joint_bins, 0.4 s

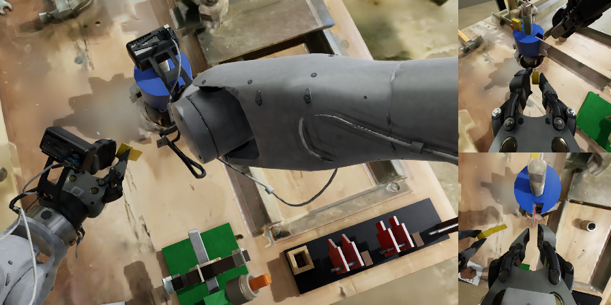R joints 41 -93 -50 -84 76 32 12, 534 26 150, 52 15 -84, 25 -97 -2, 15. L joints -39 -69 87 -109 -27 -3 54, 487 147 133, 66 -65 -38, -70 -71 0, 12. Camera 223 42 798, 30 -9 -95, -29 -96 0

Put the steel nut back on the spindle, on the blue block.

132 162 104 106 75 67 102 34 93 119 93 93 47 165 90 0
